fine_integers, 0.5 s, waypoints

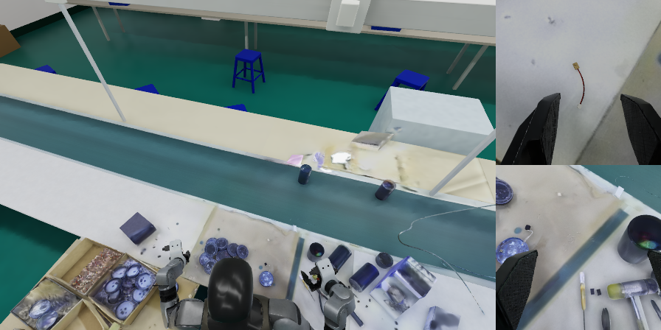R 164 -273 176, 73 33 -60, 39 -92 -4, 82. L 272 276 40, 63 12 -77, 21 -98 3, 45. Camera -103 -54 1101, 65 2 -76, 1 -100 -3
16392,-27277,17647,-25909,-5000,-12805,8220,27185,27559,4043,-28906,-3271,-10485,4539

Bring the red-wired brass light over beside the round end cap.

16392,-27277,17649,-25909,-5001,-12806,8220,27625,27741,3059,-28567,-3896,-10115,4518
